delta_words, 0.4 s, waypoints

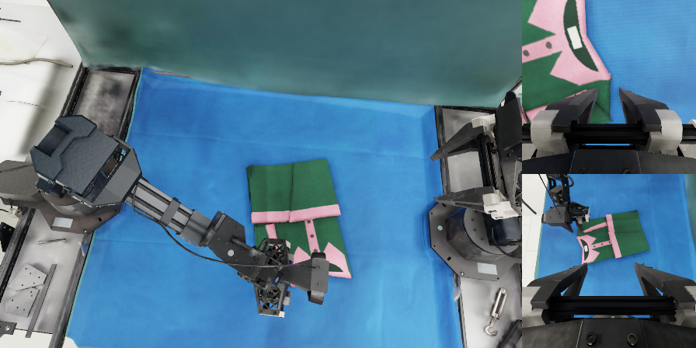R 301 524 225, -69 72 8, 10 -1 99, 68. L 68 818 94, 35 93 -5, -13 0 -99, 31. Camera 852, 2 92 40, 100 -2 0

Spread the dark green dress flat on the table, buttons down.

R up 1 tipaway 0 L left 3 down 9 away 1 tipaway 1 tipleft 1 close 1
